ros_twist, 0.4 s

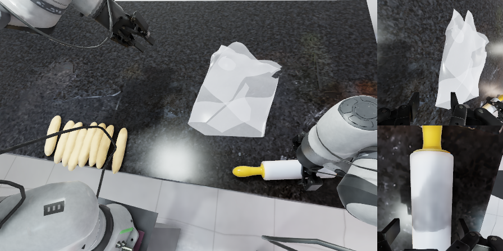R 304 -213 30, -1 -1 -100, -96 -27 1, 88. L 553 314 223, 6 -57 -82, 8 -82 57, 50. Camera 78 -15 717, 39 22 -89, 24 -96 -13

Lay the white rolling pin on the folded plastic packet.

right_twist: {linear: {x: 0.000, y: 0.000, z: 0.000}, angular: {x: 0.00, y: 0.00, z: 0.00}}
right_gripper: {position: 0.088}
left_twist: {linear: {x: 0.000, y: 0.000, z: 0.000}, angular: {x: 0.00, y: 0.00, z: 0.00}}
left_gripper: {position: 0.050}
